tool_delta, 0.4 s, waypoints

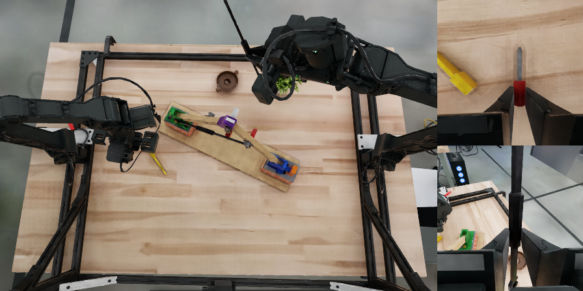R 75 574 340, -75 48 45, 48 -8 87, 13. L -274 882 200, -2 99 -16, -99 0 17, 11. Camera 913, 0 97 23, 100 0 0

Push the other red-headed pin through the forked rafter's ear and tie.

R424471508527469497487 L477453442516508505489
